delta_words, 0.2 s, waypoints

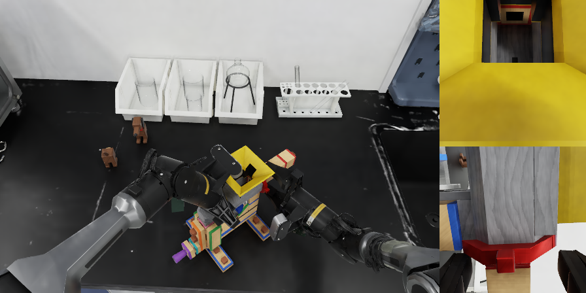R 110 605 420, -69 0 73, -1 -100 -1, 61. L 6 608 358, 40 87 29, 60 -1 -80, 52. Camera 766, 0 76 65, 100 0 0

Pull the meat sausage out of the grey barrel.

R down 2 away 4 cw 1 open 1 L away 1 tipaway 0 close 41
